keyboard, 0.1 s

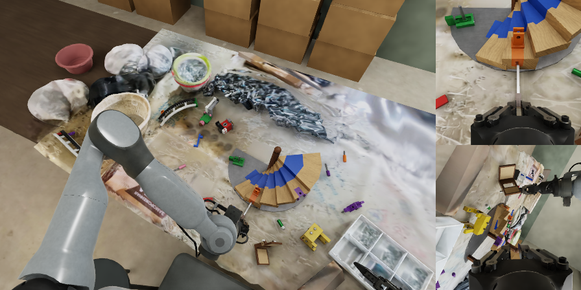R 386 782 95, -63 24 74, -52 -84 -17, 16. L 85 926 262, 30 86 42, 85 -4 -53, 9. Camera 949, 0 85 53, 100 0 0

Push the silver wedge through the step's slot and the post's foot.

L> d1 w1 i1 x9
